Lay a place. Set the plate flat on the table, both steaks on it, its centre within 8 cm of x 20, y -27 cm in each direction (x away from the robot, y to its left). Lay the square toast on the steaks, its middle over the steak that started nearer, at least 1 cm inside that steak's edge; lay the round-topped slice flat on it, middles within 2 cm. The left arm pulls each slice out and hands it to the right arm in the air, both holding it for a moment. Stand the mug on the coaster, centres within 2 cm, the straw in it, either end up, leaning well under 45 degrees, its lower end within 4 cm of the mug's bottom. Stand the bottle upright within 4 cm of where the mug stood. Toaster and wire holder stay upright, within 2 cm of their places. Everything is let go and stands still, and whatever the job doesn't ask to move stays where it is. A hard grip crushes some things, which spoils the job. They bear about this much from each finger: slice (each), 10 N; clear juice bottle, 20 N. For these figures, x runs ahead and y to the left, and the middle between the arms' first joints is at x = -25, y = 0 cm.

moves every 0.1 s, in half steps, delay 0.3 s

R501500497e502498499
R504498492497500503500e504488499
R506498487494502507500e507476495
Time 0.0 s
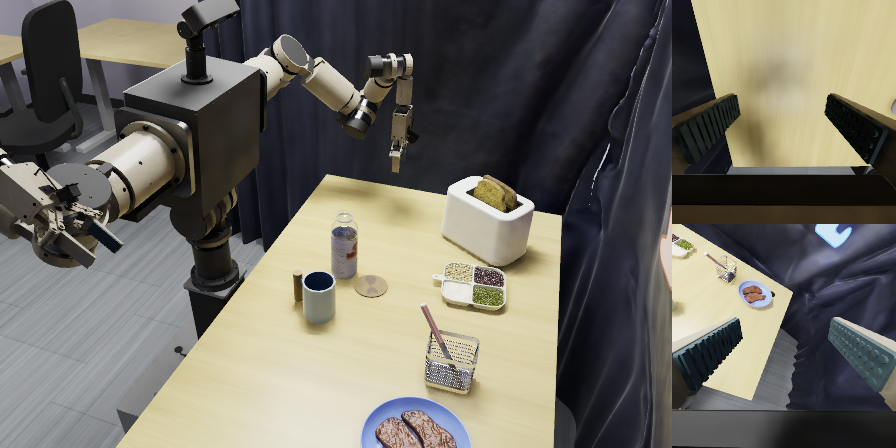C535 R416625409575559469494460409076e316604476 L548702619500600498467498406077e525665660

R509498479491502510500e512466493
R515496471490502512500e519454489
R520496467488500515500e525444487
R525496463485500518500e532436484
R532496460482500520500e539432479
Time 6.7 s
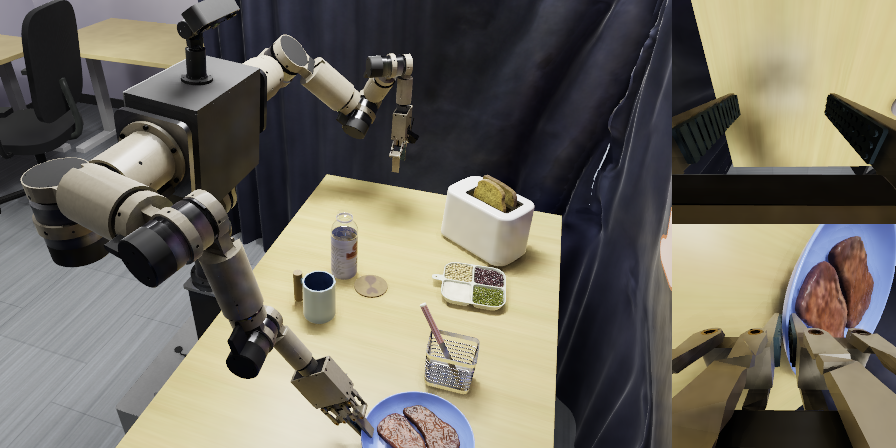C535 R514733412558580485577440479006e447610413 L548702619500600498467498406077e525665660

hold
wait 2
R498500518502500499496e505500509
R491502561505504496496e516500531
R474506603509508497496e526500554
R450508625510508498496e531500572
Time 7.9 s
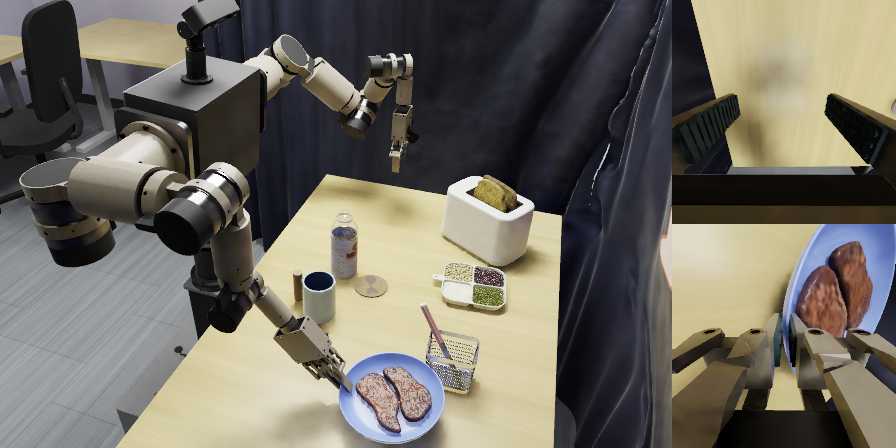C535 R499732441559579483573439468006e454608432 L548702619500600498467498406077e525665660

R481498505e502500516
R496500501
hold
hold
hold
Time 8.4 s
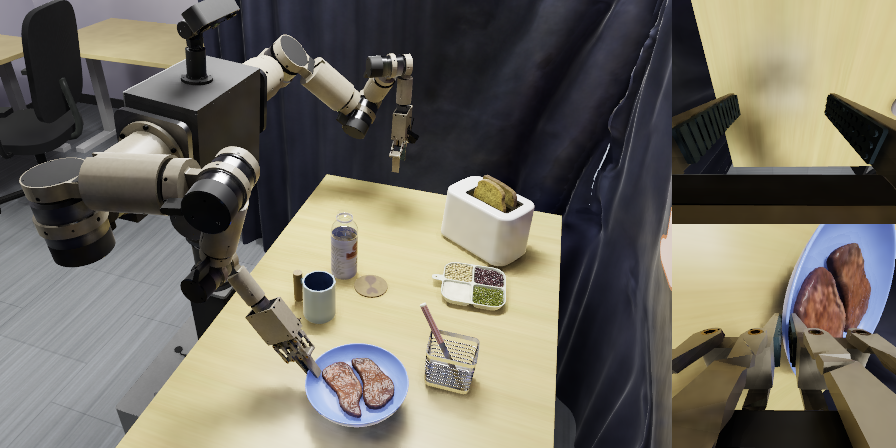C535 R488731445556580476573440468006e456609443 L548702619500600498467498406077e525665660

R500512500
R500524500
R498528501
R498520501
R500514500
R500510500
R498506501500500500521
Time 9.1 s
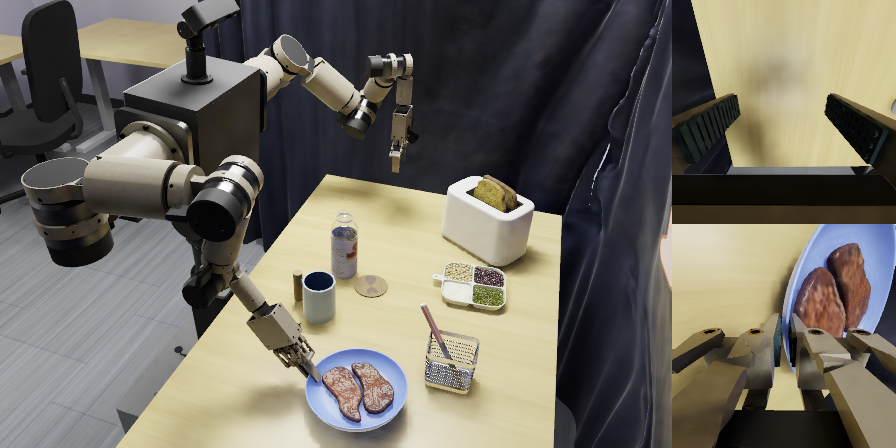C535 R488736445556580476573440468006e457613443 L548702619500600498467498406077e525665660

R500502500500500500521
R500500500500500500516
hold
R492490503
R487480505
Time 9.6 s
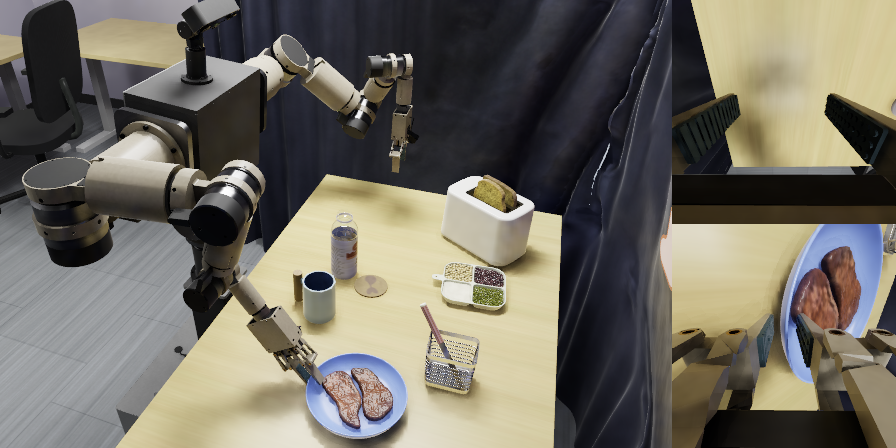C535 R488737445556580476573439468024e458614444 L548702619500600498467498406077e525665660

R486478507
R486478507e494476517
R488482507e494478519
R489480504500500500516
R487478505500500500516
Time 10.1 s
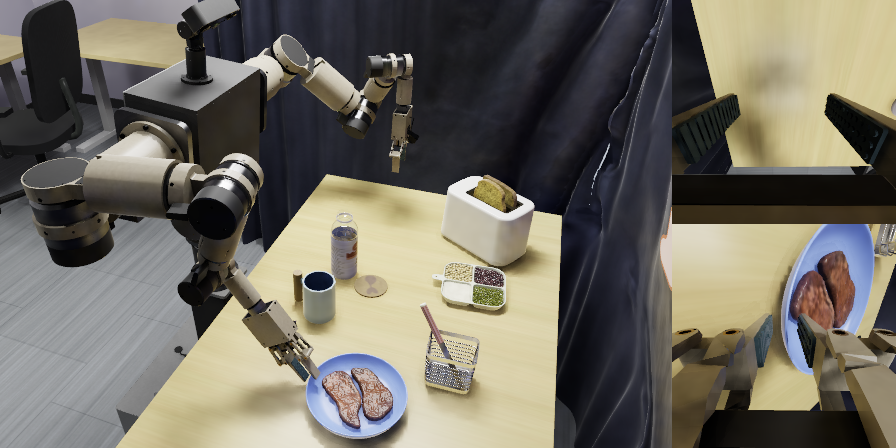C535 R484733446556580476573440468024e457611445 L548702619500600498467498406077e525665660

R488476507500500500511
R491486505
R498496501
hold
hold
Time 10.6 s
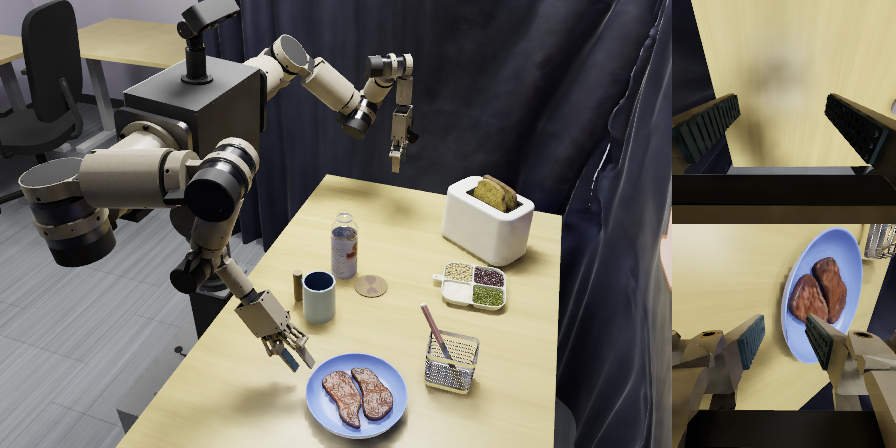C535 R481728448556580476573440468040e456606446 L548702619500600498467498406077e525665660

hold
R497502510505502502500e500496494
R492510535518508508500e497492474
R490512570535516515500e493488447
R496500599549520518500e487484426
R510474620559522516500e479482414
R528444628564520512500e473484410
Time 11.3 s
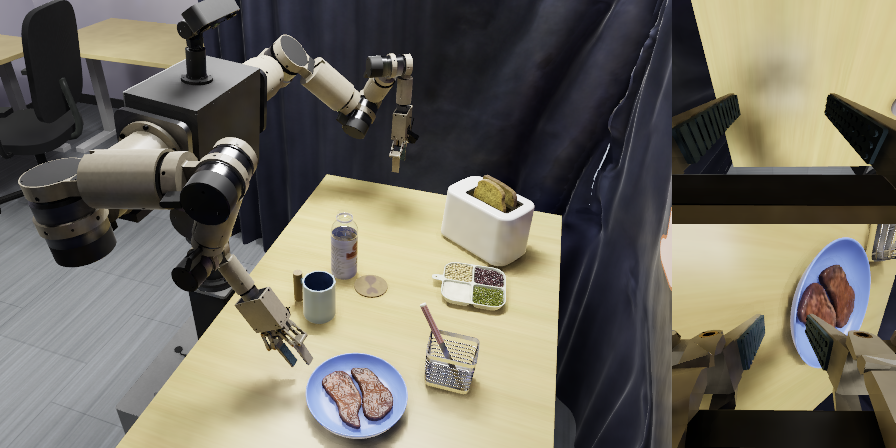C535 R479730456549586485574450456040e454604440 L548702619500600498467498406077e525665660

R544418620562516507500e467486412
R549404597554512501500e465488423
R544410567540508500500e470490441
R528440536525504499500e480494465
R513476512510500498500e493498486
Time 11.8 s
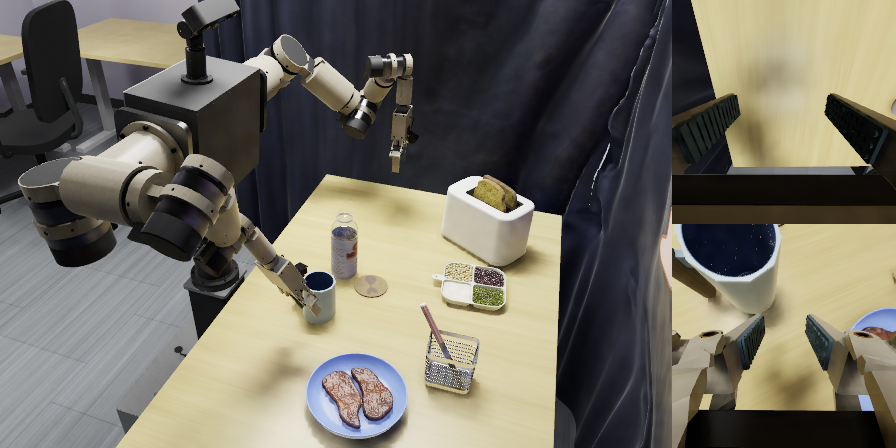C535 R487714488540587529569492428040e448600421 L548702619500600498467498406077e525665660

R504496500
hold
hold
hold
R504512505
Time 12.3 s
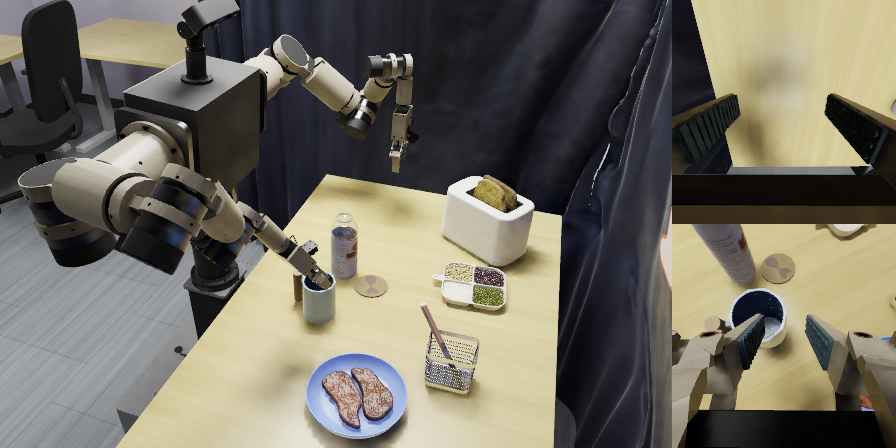C535 R490707492541583537568500426040e445600414 L548702619500600498467498406077e525665660

R507522508
R508526510
R508526510
R506524511
R504514505
R505514507
R508520510e512510515
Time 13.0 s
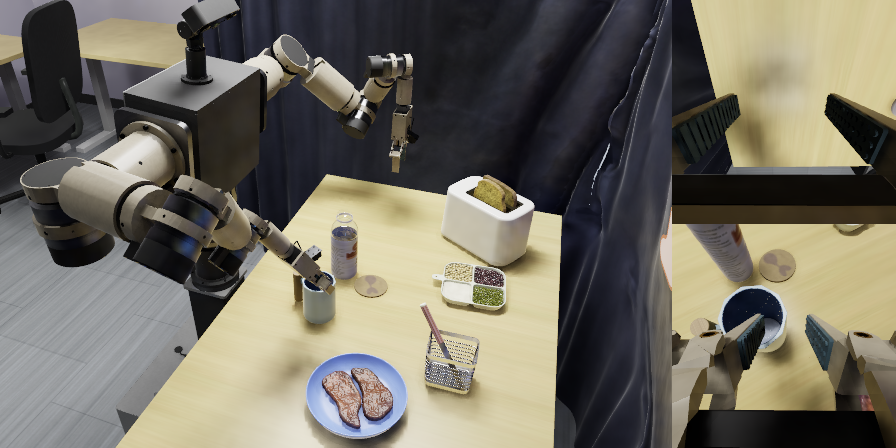C535 R493713495541583537568500426040e449606416 L548702619500600498467498406077e525665660

R508520510e513512517
R508518505
R507516506
R504510505
R504508505
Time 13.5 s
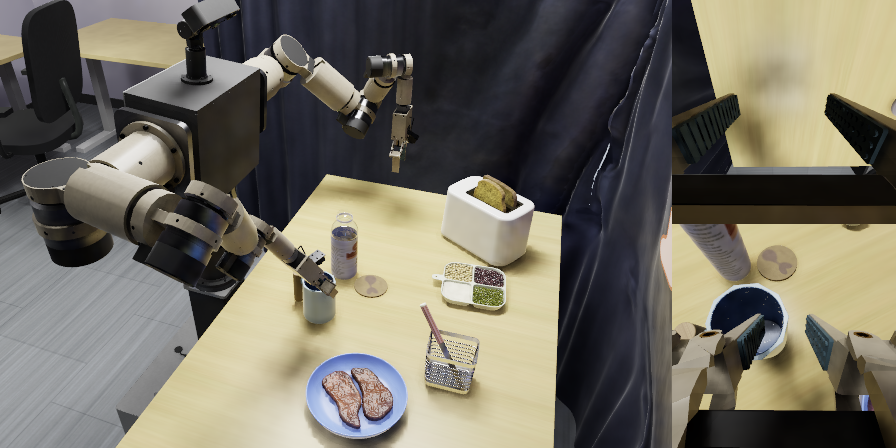C535 R495717496541583537568500426040e451609418 L548702619500600498467498406077e525665660

R504510505
R504512505
R504510505
R503506503500500500461
R501502502500500500461
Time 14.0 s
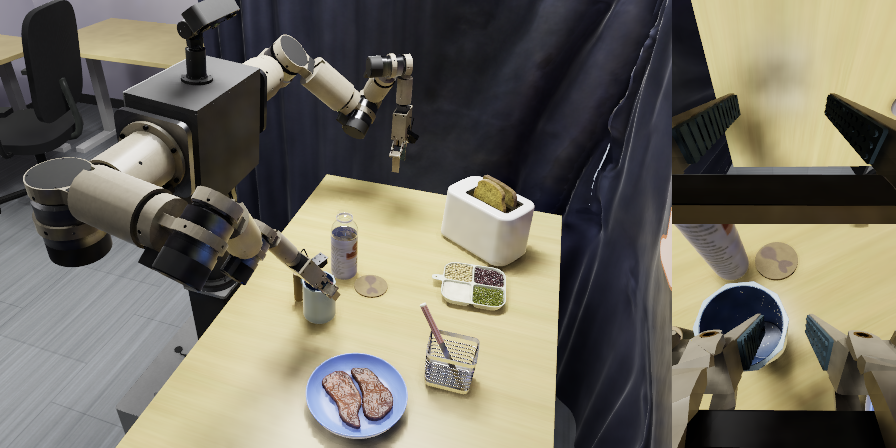C535 R496720498541583537568500426040e452612419 L548702619500600498467498406077e525665660

R500500500500500500472
R500500500500500500490
R500500500500500500490
R500500500500500500490
R500488500
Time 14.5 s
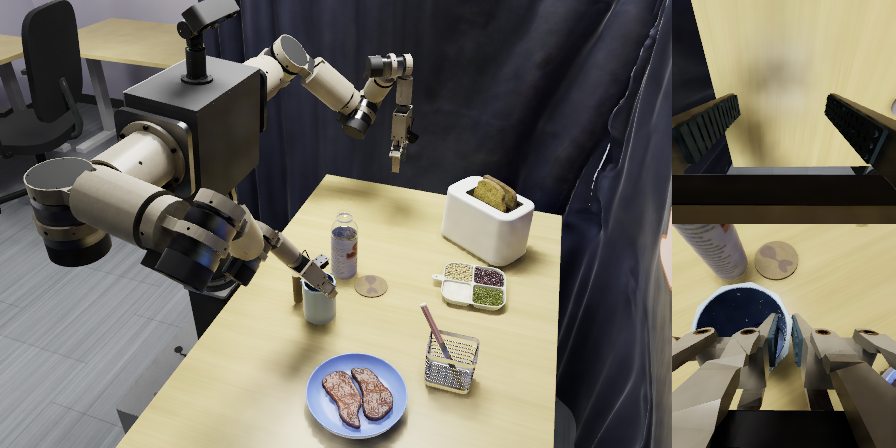C535 R496721498541583537568500426012e452612420 L548702619500600498467498406077e525665660

R500476500
R500472500
R500476500
R500488500
hold
hold
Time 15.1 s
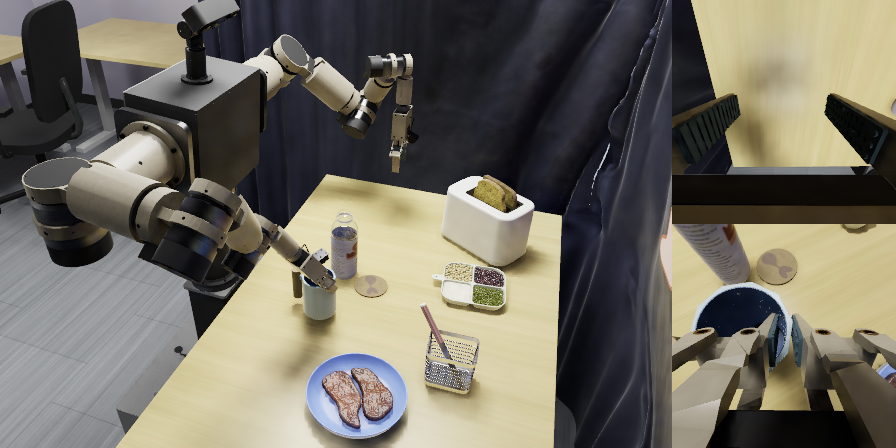C535 R496716498541583537567500426012e452608420 L548702619500600498467498406077e525665660

hold
R513500501499502498490e503500509
R545500507498510494490e514506527
R580500515497522491490e524518547
R604496528497532491490e531528567
R611490540498536490490e532532582
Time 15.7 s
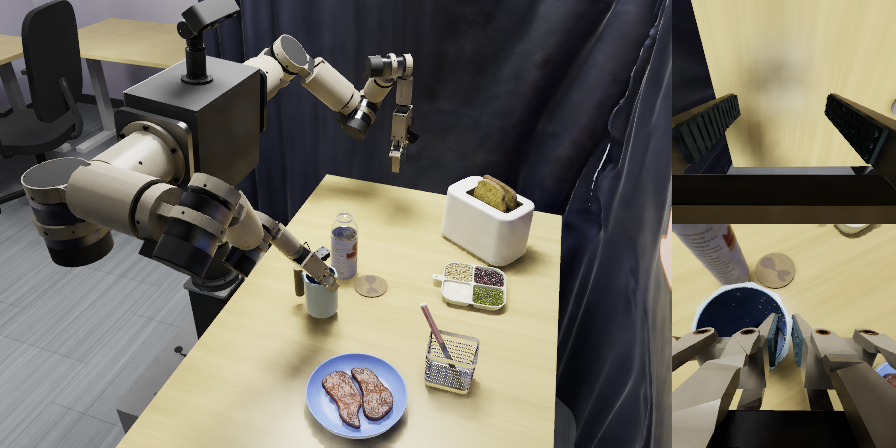C535 R501715498544583535565498424012e453608425 L548702619500600498467498406077e525665660

R601486548501542491490e528536592
R579488552505546496490e521536597
R549490557507544502490e512532596
R520496554507540508490e505528588
R497502550509534512490e500522575
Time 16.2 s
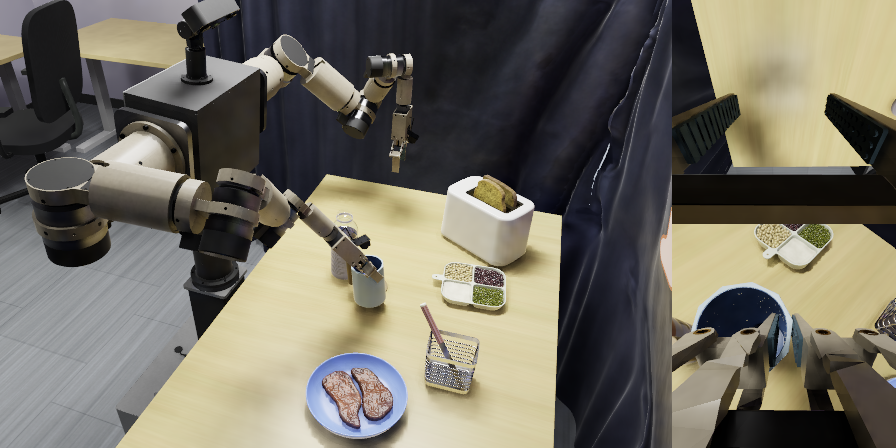C535 R529713509560579512527494404012e459616446 L548702619500600498467498406077e525665660

R485504540506526511490e497516556
R486502526505516507490e498510535
R494500513503506503490e498502511
hold
hold
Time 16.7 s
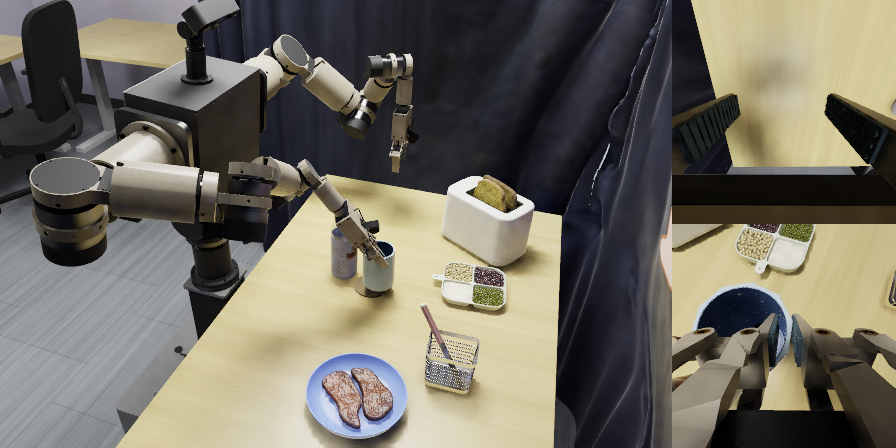C535 R529713518555583502504500400012e460621462 L548702619500600498467498406077e525665660

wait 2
R496512500
R490522497
R489526498
R489524498
R493516498e505526490
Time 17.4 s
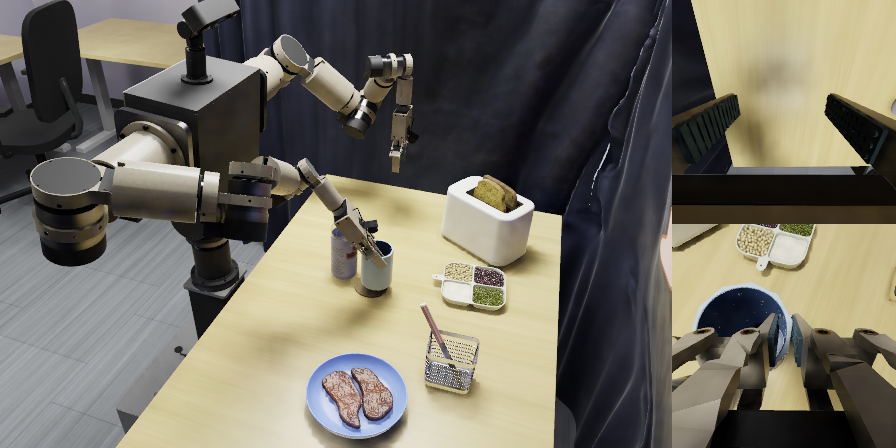C535 R528715518555583502503500400012e460623463 L548702619500600498467498406077e525665660

R500510500e505526490
R499508503501500502528
R500502500500500500528
R500500500500500500523
R499500498500500500506
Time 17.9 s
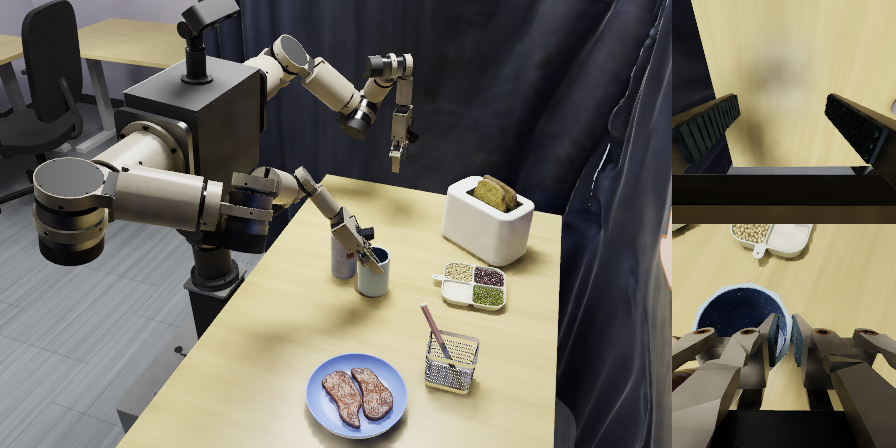C535 R527719518555583502503500400023e461627461 L548702619500600498467498406077e525665660

R493490498
R487480499
R485476499
R485476499e501492487
R485476499e501492487
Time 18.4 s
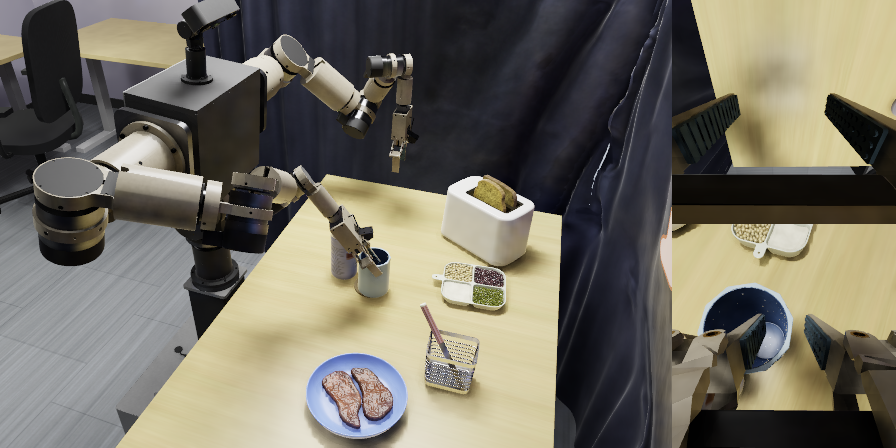C535 R525717518555583502503500400038e461626461 L548702619500600498467498406077e525665660

R490486502
R491484499
R487478499
R491484499
R497494499
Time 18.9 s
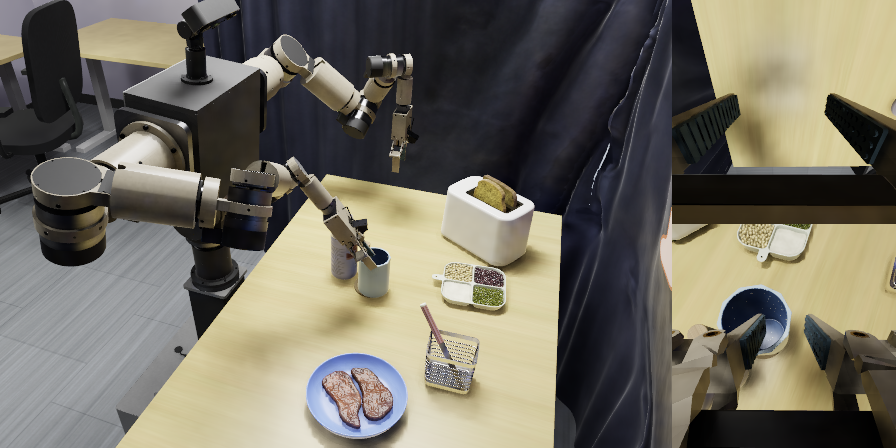C535 R521712518555583502503500400038e461622459 L548702619500600498467498406077e525665660

hold
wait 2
R503498503500498500500e500500500
R510492511503494497500e500496496
R520484520506488493500e498490490
R529476526508484488500e499486485
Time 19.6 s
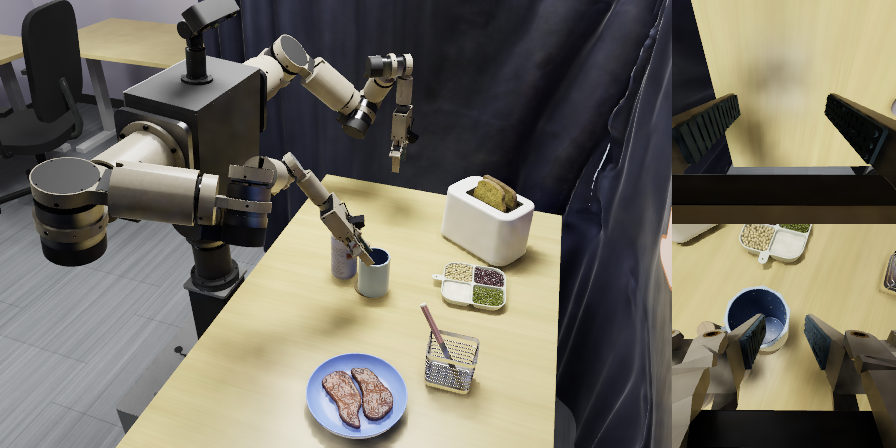C535 R521709518556583503505500400038e461620457 L548702619500600498467498406077e525665660

R535466532510478486500e499482481
R533460537510472486500e498478477
R528454541509468484500e497476474
R520452542509464484500e494472472
R509450541507460485500e493470470
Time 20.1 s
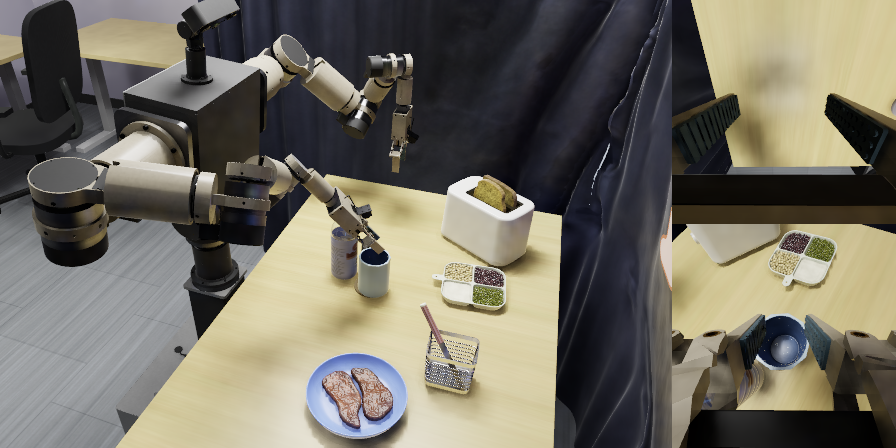C535 R528702527561576520523507403038e460616454 L548702619500600498467498406077e525665660

R494452536503456486500e491468469
R479456531502454489500e489466470
R469462524500454489500e487468471
R456472514497456491500e487470471
R448480504493458494500e486470473
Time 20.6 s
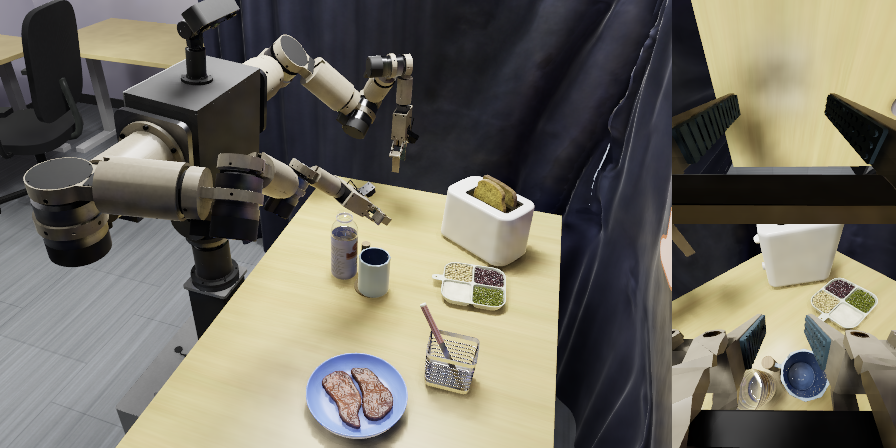C535 R528689539556566550560508421038e458608446 L548702619500600498467498406077e525665660

R443486496492458496500e484470474
R440492488493462498500e485472476
R444498480491468499500e487478475
R447500479492472501500e488480479
R457502477494478500500e488484485
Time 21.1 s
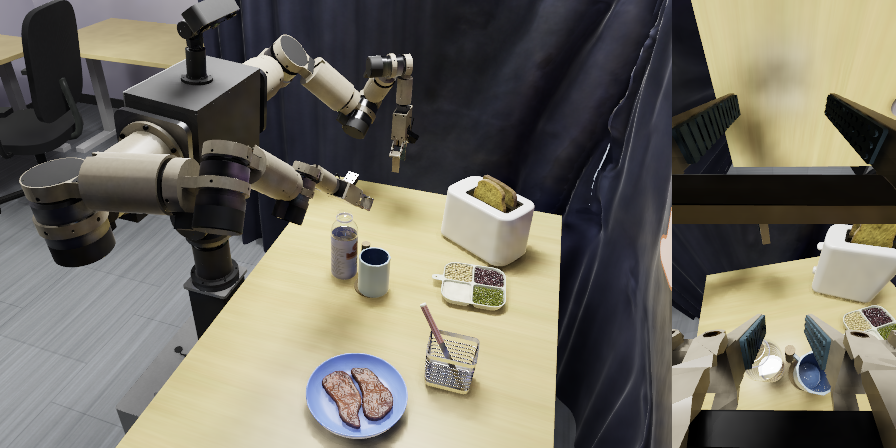C535 R513684540536566566587502451038e454601439 L548702619500600498467498406077e525665660

R470502481494484500500e491488488
R481502488496490501500e495494493
R494500496e497496497
hold
hold
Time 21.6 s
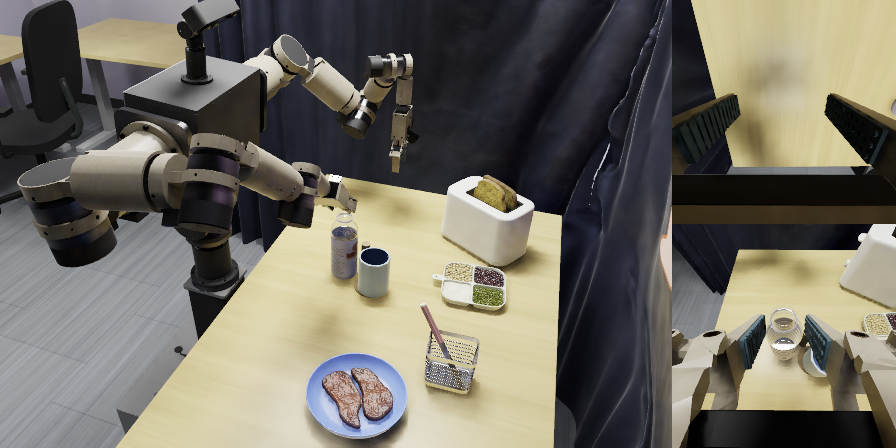C535 R502684536522570567595500468038e452597435 L548702619500600498467498406077e525665660

hold
hold
R502510506500500500519
R505520513500500500519
R504522516500500500513
R504522516
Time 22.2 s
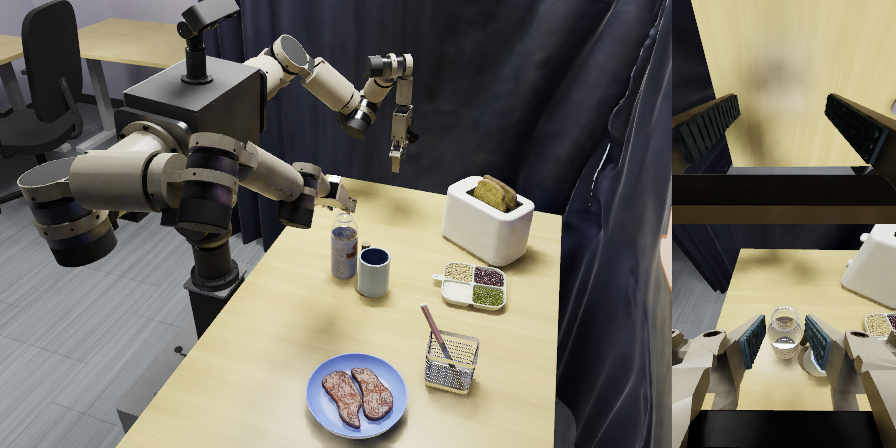C535 R502685536522570567595500468043e452597436 L548702619500600498467498406077e525665660

R504524516
R502516510
R502514512
R506516515
R504518516
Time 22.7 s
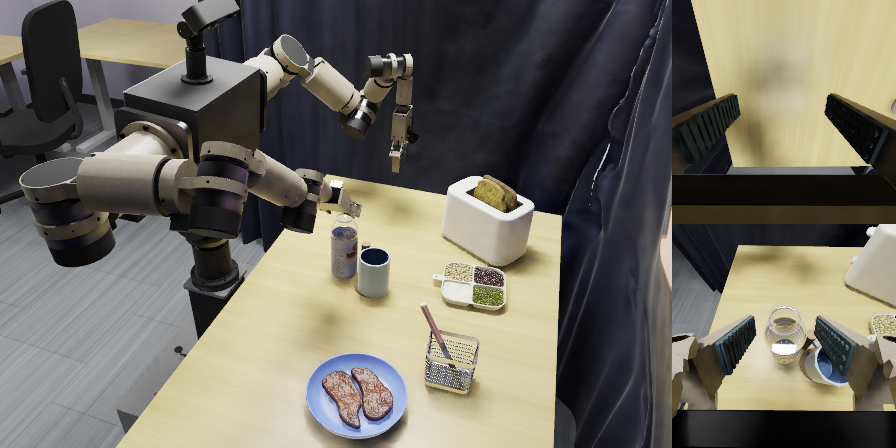C535 R503690540522570567595500468056e455602439 L548702619500600498467498406077e525665660

R503516514
R503514514
R503508508
R502508506
R503510509
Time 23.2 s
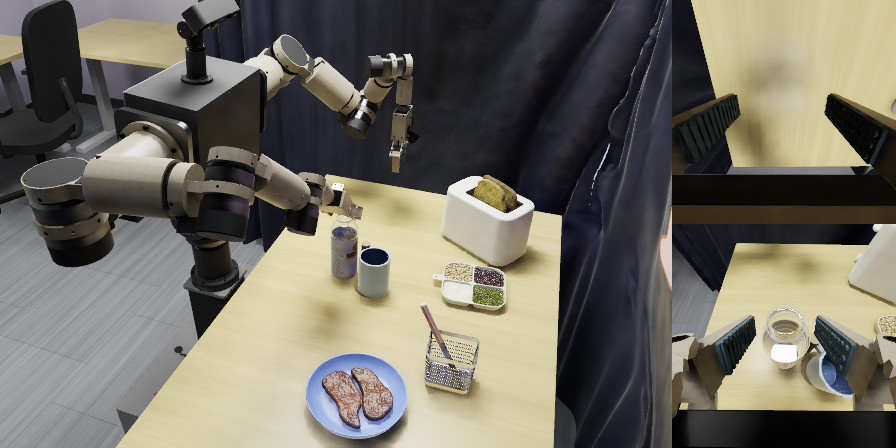C535 R505694543522570567595500468056e457606442 L548702619500600498467498406077e525665660

R502510510
R501508508
R501506504500500500494
R501502502500500500494
R501500502500500500489
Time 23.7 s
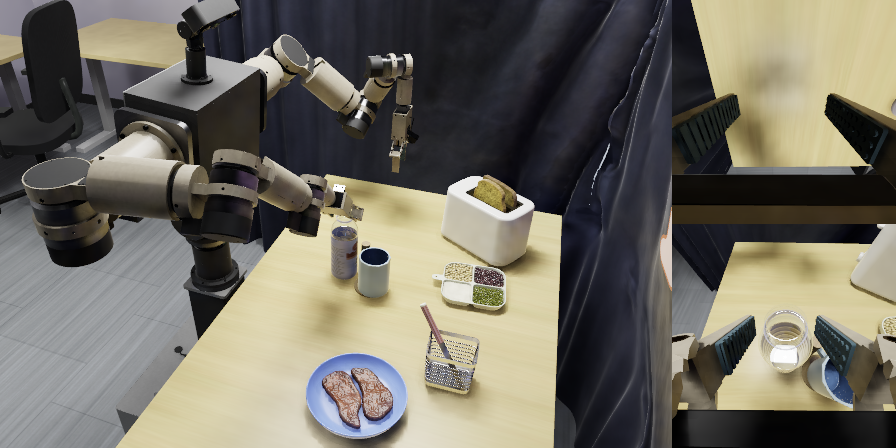C535 R505697546522571567595500468056e458608444 L548702619500600498467498406077e525665660

R500500500500500500489
R500500500500500500489
R500500500500500500490
R500500500500500500494
hold
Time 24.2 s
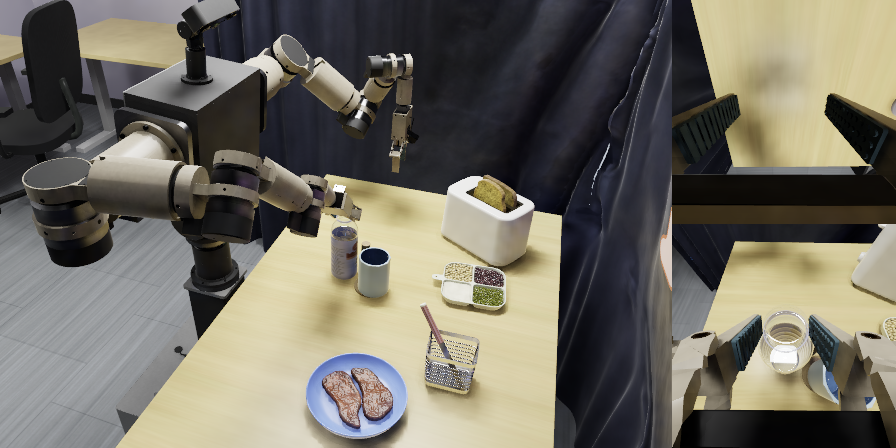C535 R505697546522570567595500468041e458608444 L548702619500600498467498406077e525665660

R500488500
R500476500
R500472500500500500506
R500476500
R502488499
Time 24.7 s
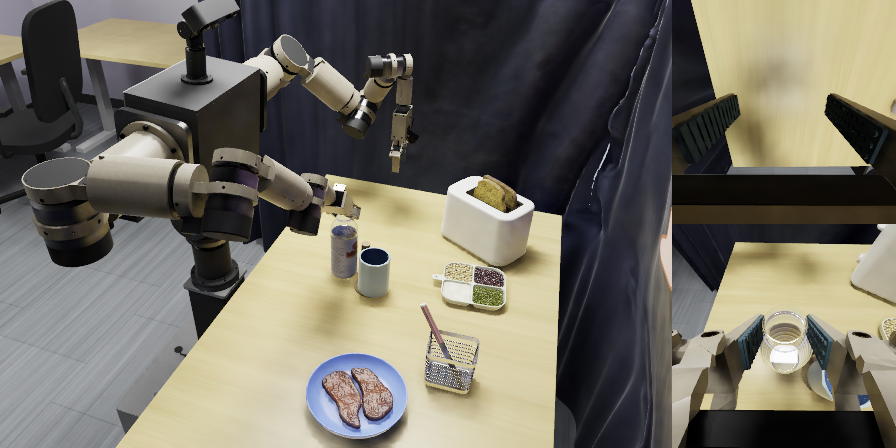C535 R505694546522571567595500469039e457607444 L548702619500600498467498406077e525665660

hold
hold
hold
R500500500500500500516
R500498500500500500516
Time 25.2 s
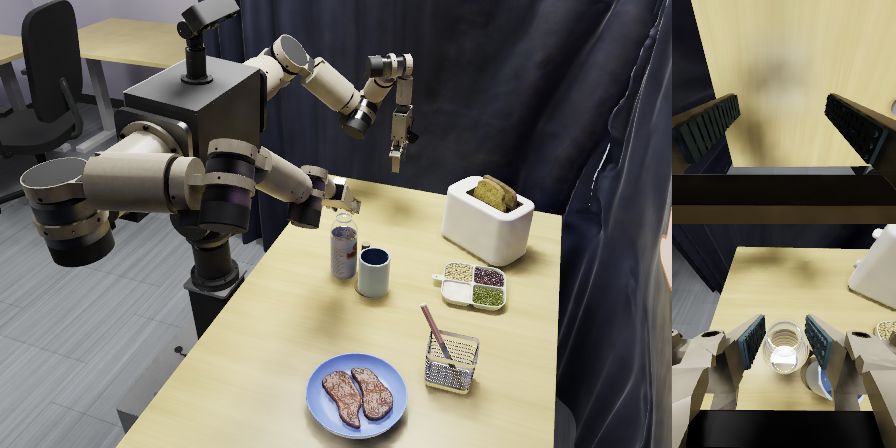C535 R505692546522571567595500469038e456604445 L548702619500600498467498406077e525665660

R500508500500500500512
R500516500
R498518501
R498512501
R498510501
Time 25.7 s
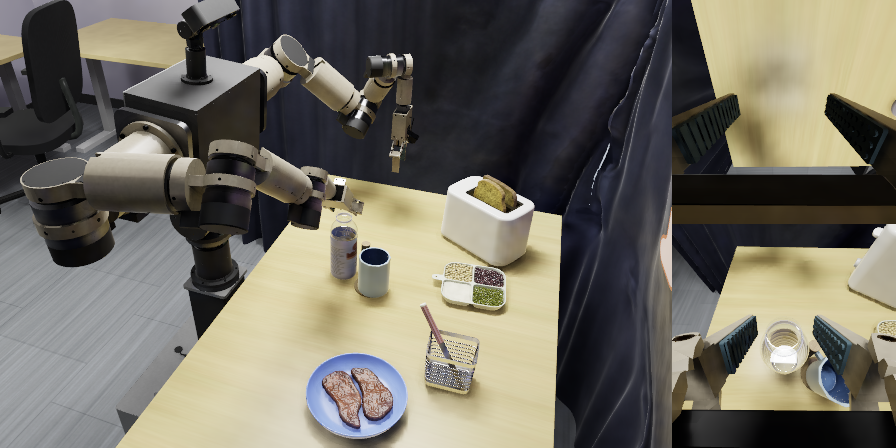C535 R505693546522571567595500469053e457605445 L548702619500600498467498406077e525665660

R500512500
R500514500
R500510500
R498504501500500500495
R498502501500500500495
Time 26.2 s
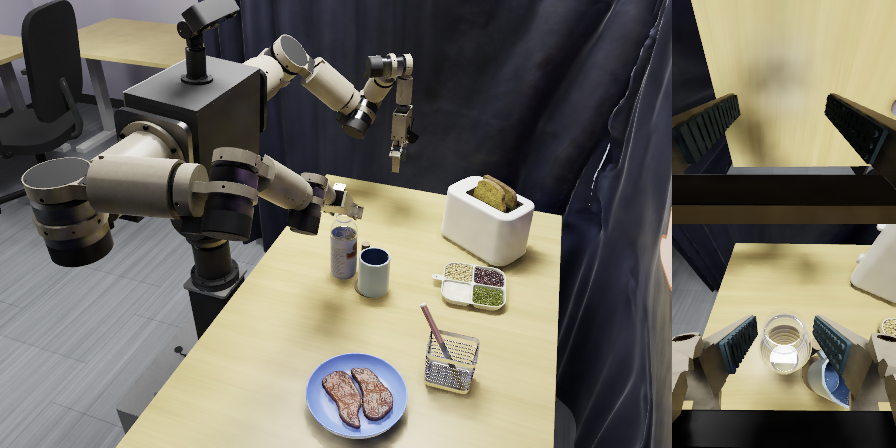C535 R505696546522570567595500468053e457607444 L548702619500600498467498406077e525665660

R500500500500500500489
R500500500500500500489
R500500500500500500489
R500500500500500500489
R500500500500500500490
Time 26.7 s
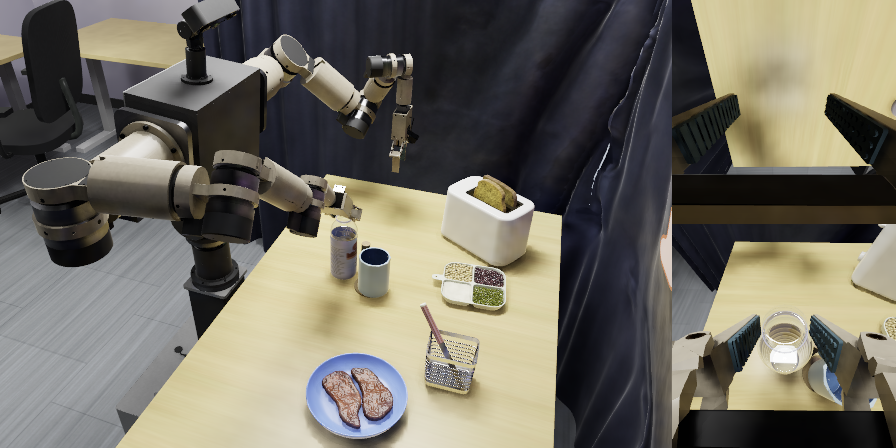C535 R505697546522570567595500468042e458608444 L548702619500600498467498406077e525665660

R500500500500500500495
R500488500500500500495
R500476500500500500495
R500472500500500500505
R500476500
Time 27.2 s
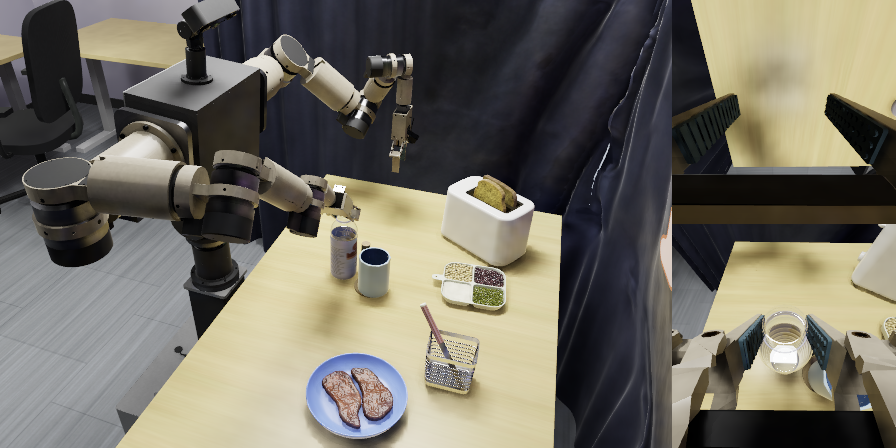C535 R505696546522571567595500468038e457607444 L548702619500600498467498406077e525665660

R502488499
hold
hold
hold
hold
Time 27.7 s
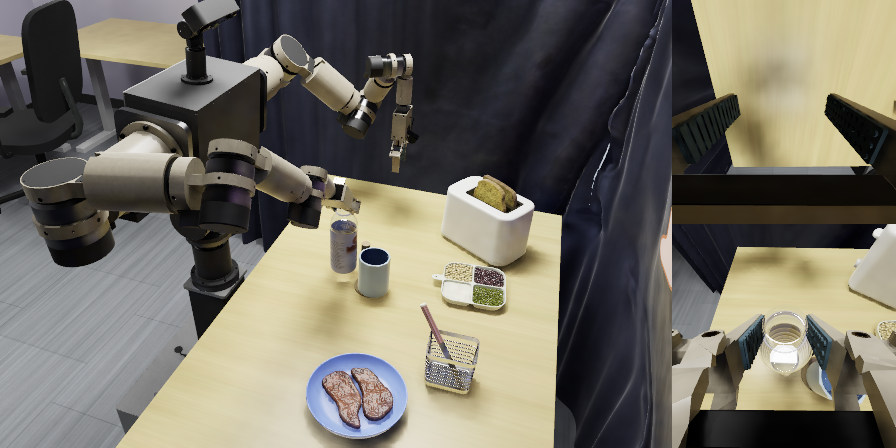C535 R505692546522571567595500469038e456604443 L548702619500600498467498406077e525665660

R497500491500498500500e498500490
R486500462501492502500e497504458
R474500429501486502500e492508422
R464500402503484501500e483512396
R454500387503480501500e471516383
R450500382500480500500e461518384
R451502390499484498500e456516397
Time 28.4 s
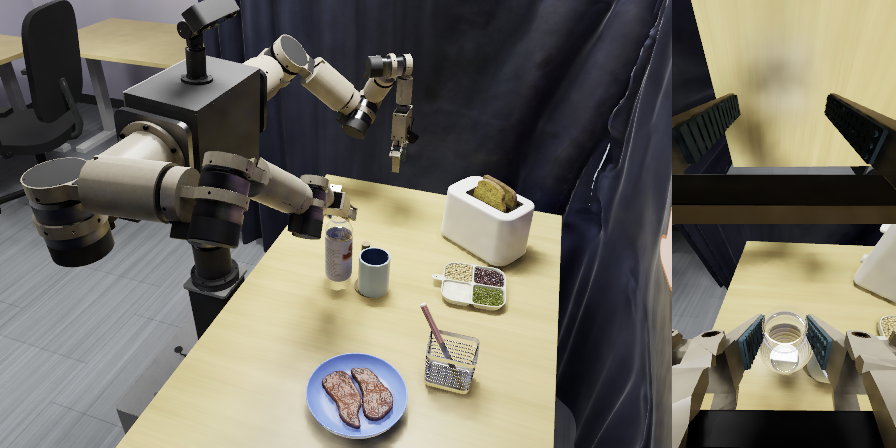C535 R499692532515570570598501478038e453605431 L548702619500600498467498406077e525665660

R457504412499488498500e458512420
R473502444499492498500e471508451
R490500478e489502481
hold
hold
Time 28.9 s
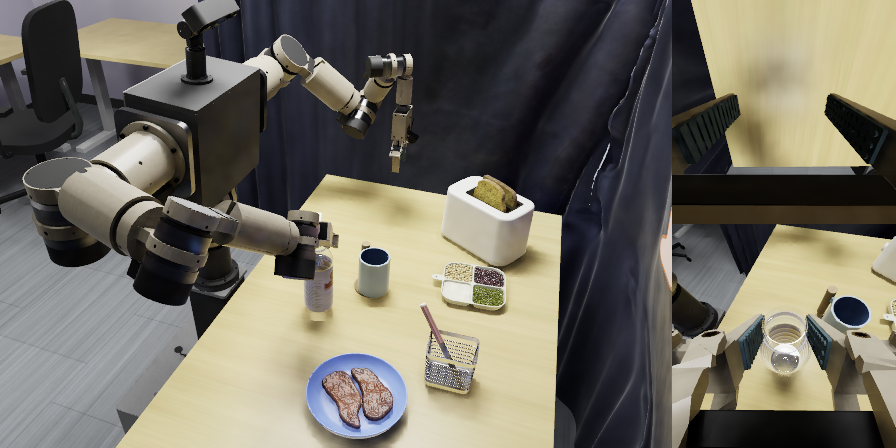C535 R487692507505571571600500492038e446609408 L548702619500600498467498406077e525665660

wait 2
R500512500
R500524500
R500520500
R500512500
R500510500
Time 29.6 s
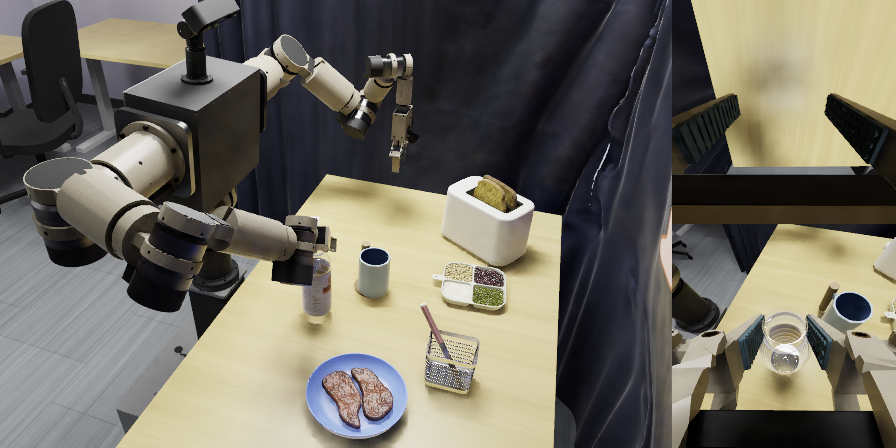C535 R487695507505570571600500493038e445610406 L548702619500600498467498406077e525665660

R500506500500500500519
R500502500500500500518
R500500500500500500514
hold
R499492492
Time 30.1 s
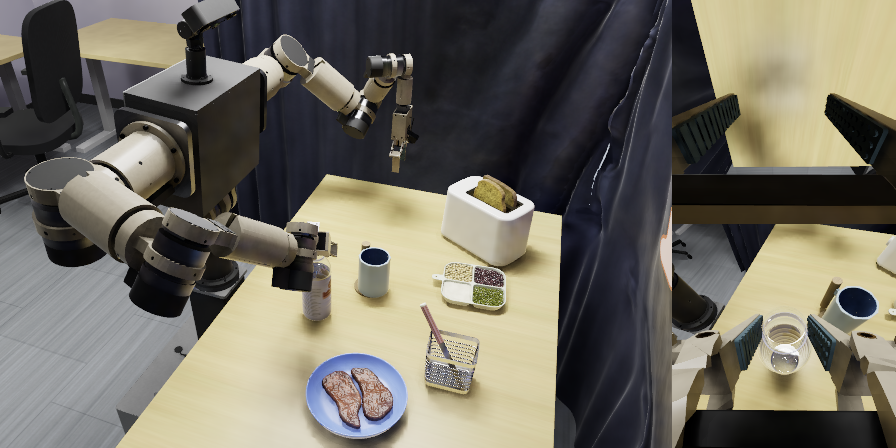C535 R487696507505570571600500493053e445612406 L548702619500600498467498406077e525665660

R498484484
R499480479
R499480479
R499480481
R499480481
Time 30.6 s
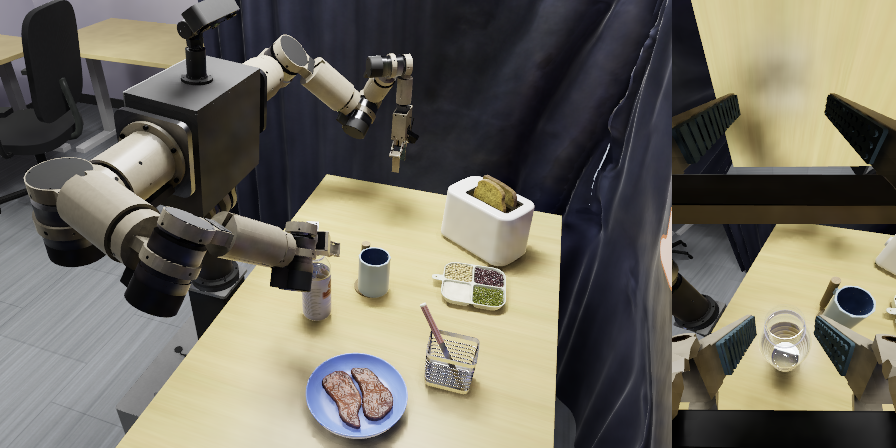C535 R487694504505570571600500493055e444610404 L548702619500600498467498406077e525665660

R500476487500500500495
R502472493500500500495
R502472493500500500489
R500480496500500500490
R501492497500502500493
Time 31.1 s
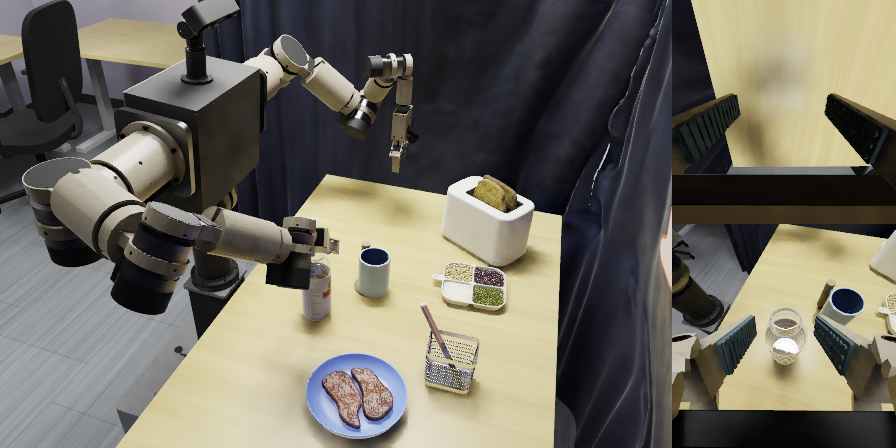C535 R486688500505571571600500493052e440606402 L548702619500600498467498406077e525665660

hold
hold
hold
hold
R536512487495500487500e504508499
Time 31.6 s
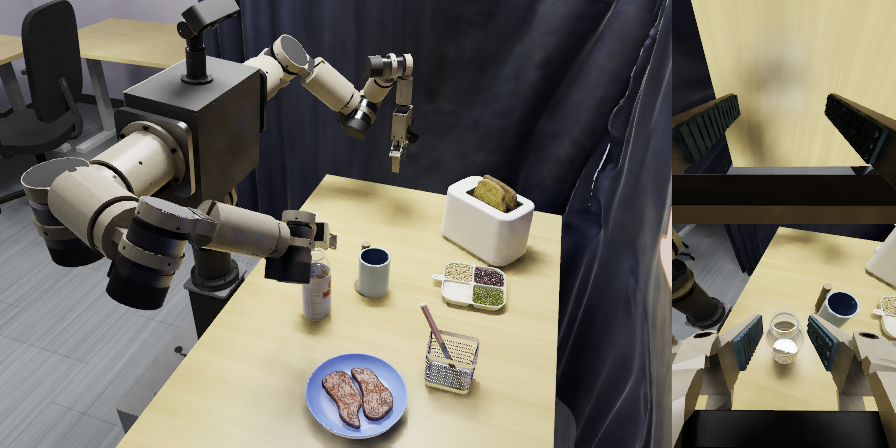C535 R487686499505571571600500492043e440606402 L548702619500600498467498406077e525665660

R626540443483504455500e509530495
R712560387470508426500e514554491
R735560345459508419500e515568488
R699546339455508431500e512564491
R620526387467506457500e507544495
R544510456487502483500e504518499
R508502493
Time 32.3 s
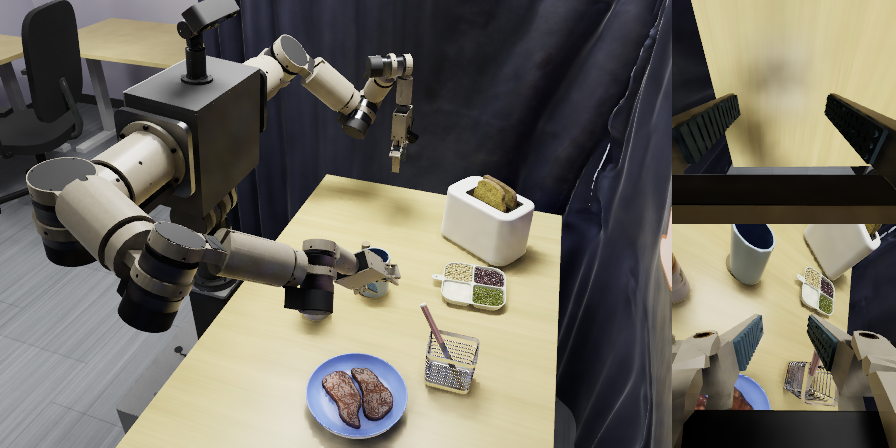C535 R536698468553571547581441497043e442615400 L548702619500600498467498406077e525665660

hold
hold
hold
R508510504504506505494
R513518506509512507494
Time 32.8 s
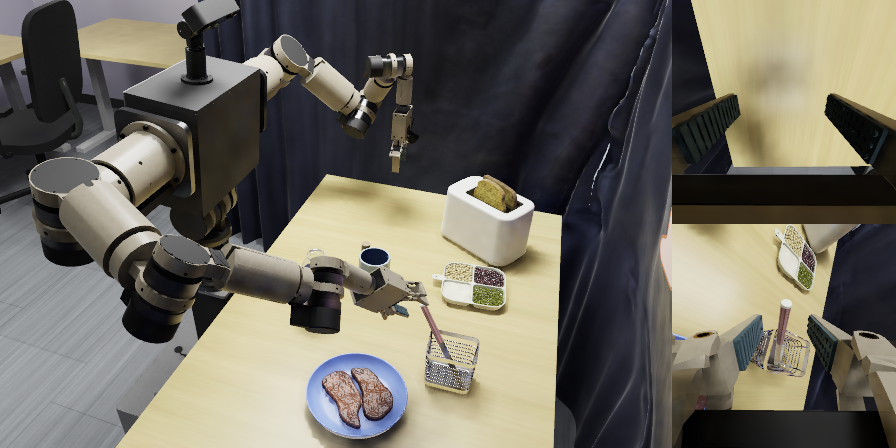C535 R542699462558569542577436500043e443620400 L548702619500600498467498406077e525665660

R514522508511512507489
R508514505506508504490
R509512507503504503493
R514516510
R517520511503502501500
R517520511503504501500e517508522
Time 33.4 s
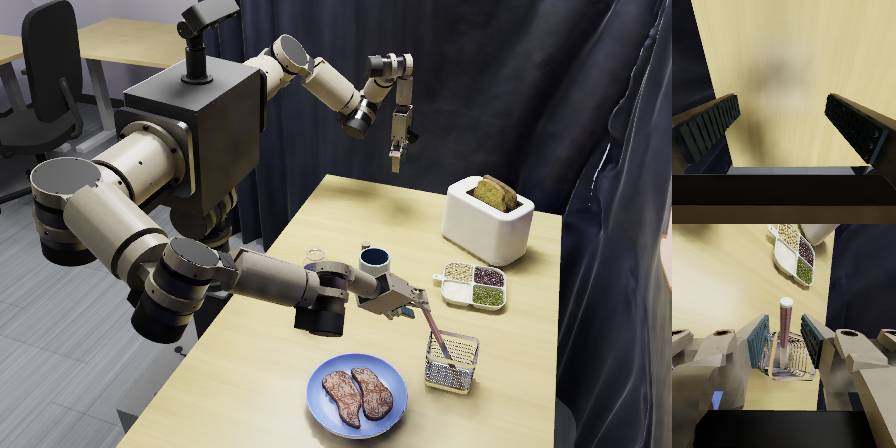C535 R545703464558569542579440489029e446623403 L548702619500600498467498406077e525665660

R512516508e514502520
R510516509
R515518512
R512514508
R504506505501500502494
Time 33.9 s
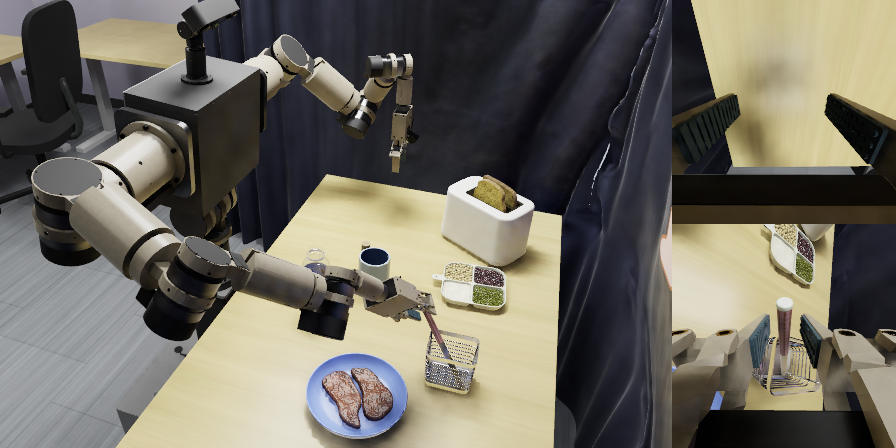C535 R549708466559569542579441487029e449626407 L548702619500600498467498406077e525665660

R501502502501500502494
R500500500500500500489
R500500500500500500489
R500500500500500500489
R500500500500500500491
